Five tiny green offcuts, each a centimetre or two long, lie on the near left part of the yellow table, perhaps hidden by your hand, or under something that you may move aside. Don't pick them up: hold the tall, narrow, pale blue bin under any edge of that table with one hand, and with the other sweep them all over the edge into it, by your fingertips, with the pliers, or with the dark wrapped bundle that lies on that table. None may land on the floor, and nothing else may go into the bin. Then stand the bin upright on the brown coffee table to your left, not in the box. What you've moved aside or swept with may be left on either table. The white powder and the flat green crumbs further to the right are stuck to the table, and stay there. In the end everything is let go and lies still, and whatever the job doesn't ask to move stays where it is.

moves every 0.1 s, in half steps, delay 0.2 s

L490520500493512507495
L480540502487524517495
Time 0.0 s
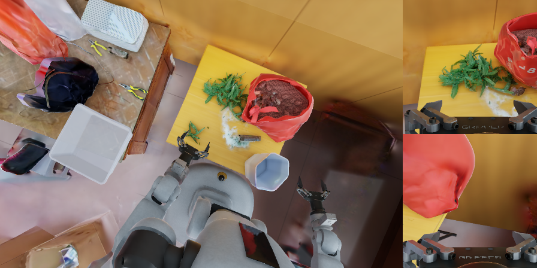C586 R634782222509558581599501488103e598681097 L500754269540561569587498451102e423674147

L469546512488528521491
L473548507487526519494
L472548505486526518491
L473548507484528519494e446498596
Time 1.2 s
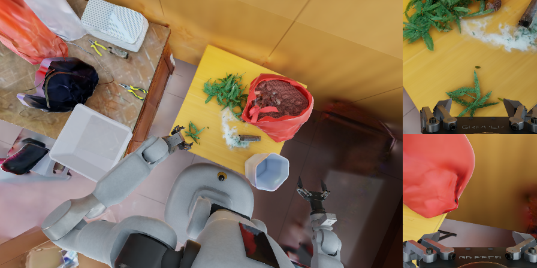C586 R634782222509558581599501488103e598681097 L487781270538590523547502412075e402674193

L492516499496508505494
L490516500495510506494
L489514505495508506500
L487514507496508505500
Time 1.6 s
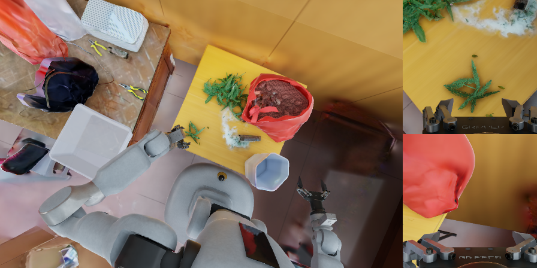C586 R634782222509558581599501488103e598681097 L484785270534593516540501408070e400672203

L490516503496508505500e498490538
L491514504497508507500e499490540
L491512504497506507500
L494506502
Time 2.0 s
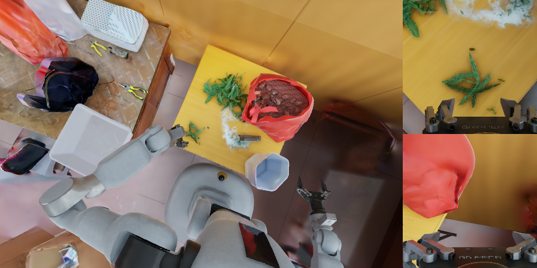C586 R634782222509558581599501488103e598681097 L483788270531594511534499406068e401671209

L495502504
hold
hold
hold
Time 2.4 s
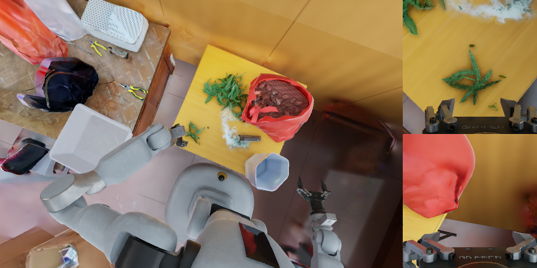C586 R634782222509558581599501488103e598681097 L482789270529595509533499405068e401671213

L520520508498490501491
L542540514498478504491
L541532510498482501493e517492582
L520536518500484507489
L541546515498478504491
L537534508498486504494
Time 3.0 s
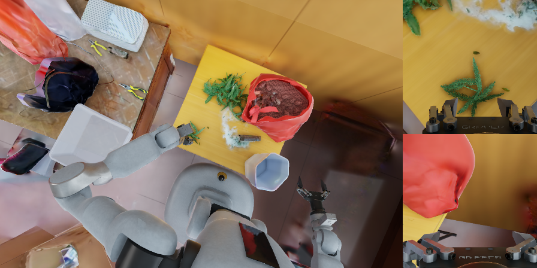C586 R634782222509558581599501488103e598681097 L488794273527596512544499410058e405673222

L531536512498486504492e537522538
L537546518500480503493
L531534509498486501495
L516538506498494501500e530514525
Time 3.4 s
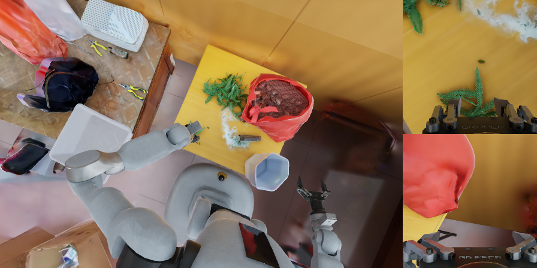C586 R634782222509558581599501488103e598681097 L496802276522596514556499417047e412677231

L510550517e534514530
L507550507
L498538501
L497522502
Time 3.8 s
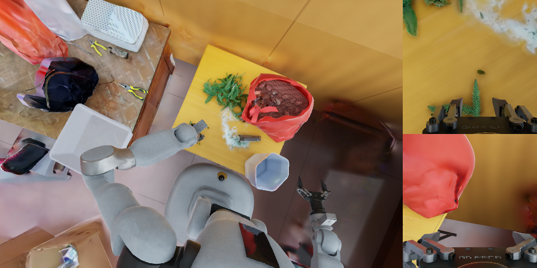C586 R634782222509558581599501488103e598681097 L501811277522597514559499419044e419682235

L503510500e508492521
L503504500500500500460e504490522
L498500504501500502460
L498500501500498500467
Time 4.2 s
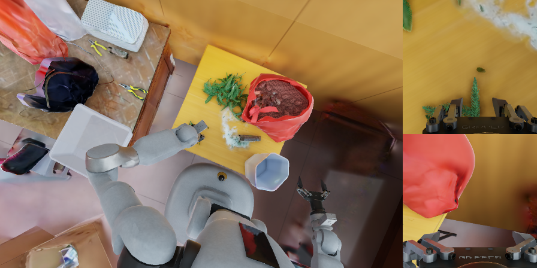C586 R634782222509558581599501488103e598681097 L501815277521597514559498419038e422683237

L502500499500500500487
hold
hold
hold
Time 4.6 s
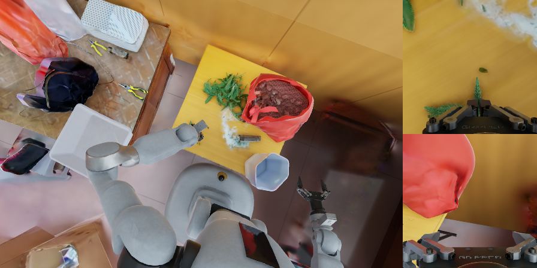C586 R634782222509558581599501488103e598681097 L500815277521597514559499420004e422682238

L502492499
L500484500
L500450500
L500420500e464450521
L507442500e476460522
L510478500
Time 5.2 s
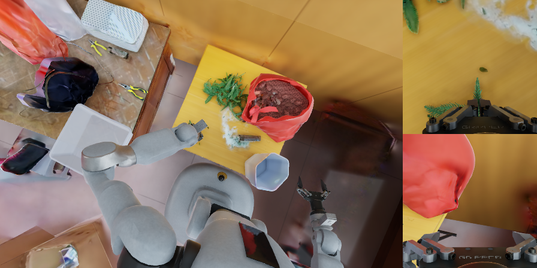C586 R634782222509558581599501488103e598681097 L499808277520597514560499420004e420680238

L504498495
hold
hold
hold
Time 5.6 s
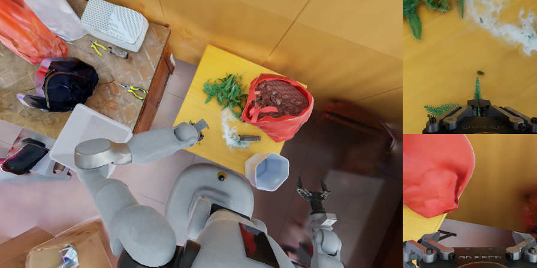C586 R634782222509558581599501488103e598681097 L500804277521597514559499419004e417676241

hold
L524502485
L550504467
L570506450
L544506461e523508518
L541506468e525504524
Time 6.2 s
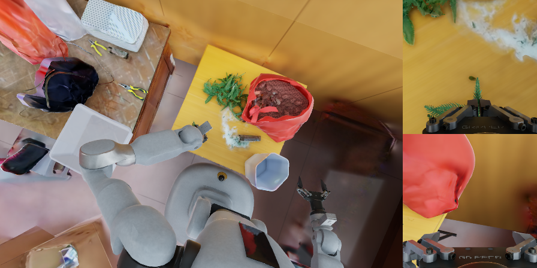C586 R634782222509558581599501488103e598681097 L506804274521597515559500420004e420679241

L548504471
L568506454
L541506465
L539508465e528508519
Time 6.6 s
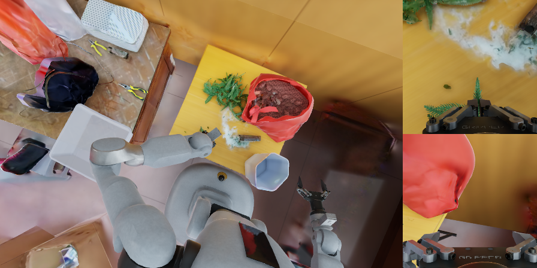C586 R634782222509558581599501488103e598681097 L516805268521597515560500420004e426682243

L546508462e539510524
L563504457
L541504471
L525518480
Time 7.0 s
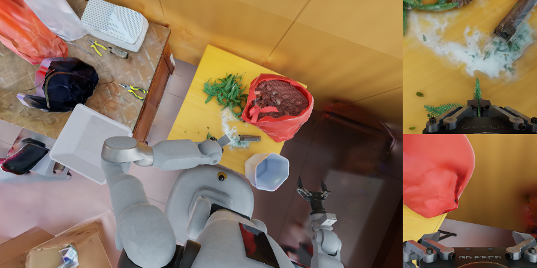C586 R634782222509558581599501488103e598681097 L526806260521597515559499420004e433686245

L518528480e534502523
L518528480e535498529
L513520493
L511516492
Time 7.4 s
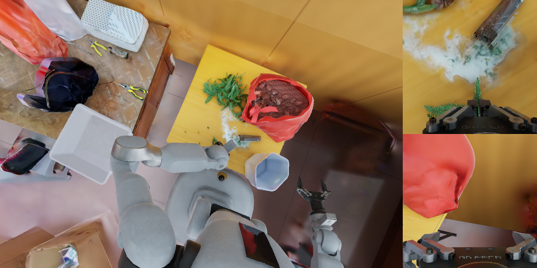C586 R634782222509558581599501488103e598681097 L532809255521597514560499420004e439688246

L505516494
L501516494e517492520
L496518495e518490524
L500514503
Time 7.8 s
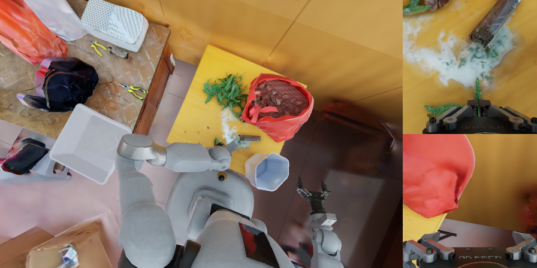C586 R634782222509558581599501488103e598681097 L534812254521597514560499420004e443689248

L501512502
L502510499
L502504499500500500527e511492515
L500502497500500500527e511488519
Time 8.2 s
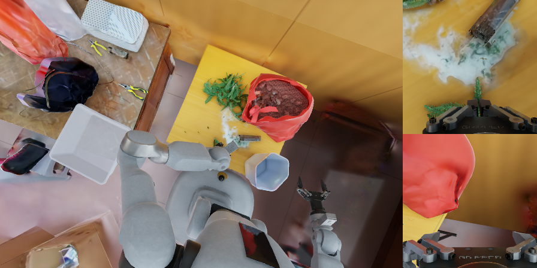C586 R634782222509558581599501488103e598681097 L534814254521597514559499420004e445688251

L503500500502500499522
L503500498500500500506
hold
hold
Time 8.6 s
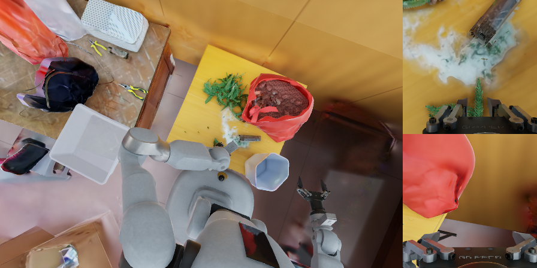C586 R634782222509558581599501488103e598681097 L534815255521597515560499420029e446687253

hold
hold
L500454500
L502406499502502499500
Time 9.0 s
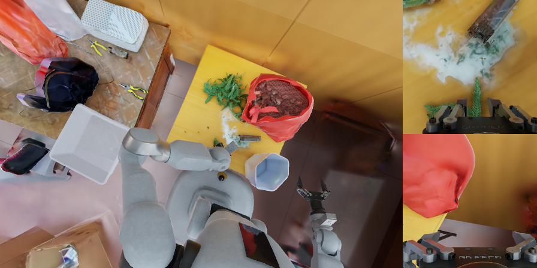C586 R634782222509558581599501488103e598681097 L534815254521597514560499420030e446686253

L517386486501516494500
L525390462500526493500
L523394454500534493500
L523398446500538493500e491440546
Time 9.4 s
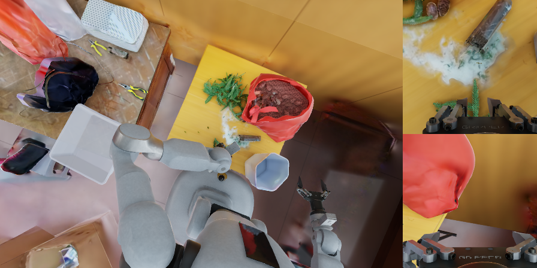C586 R634782222509558581599501488103e598681097 L534798253522597514555500416030e441680256

L524398448501540492500e500436552
L520398446501540492500
L517400446501538494500
L520398446501538494500e518432549
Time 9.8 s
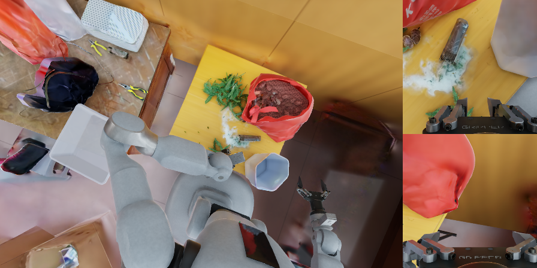C586 R634782222509558581599501488103e598681097 L539778243529595508531498405030e439669264

L523398449501540492500e537408565
L520400449501540492500
L522406445501536494500
L531410443499532496500e573412551
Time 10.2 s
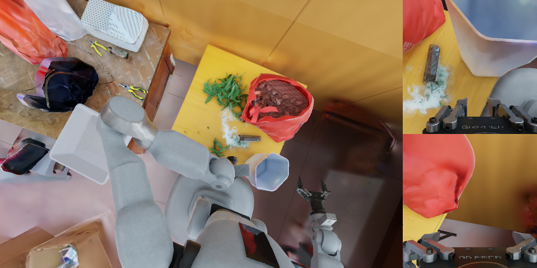C586 R634782222509558581599501488103e598681097 L543758234534594500504499400030e443655273

L550422447500524497513e596434541
L563434450503516498514
L557456459500508497523
L540474474500502497516e571472513
